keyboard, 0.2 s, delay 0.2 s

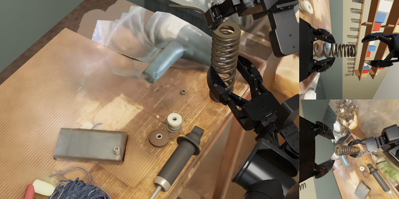R 170 648 736, -16 86 48, -94 1 -33, 87. L 167 786 736, -53 -26 81, 83 0 55, 60. Camera 885, 0 78 63, 100 0 0

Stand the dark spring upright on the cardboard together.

L> z28
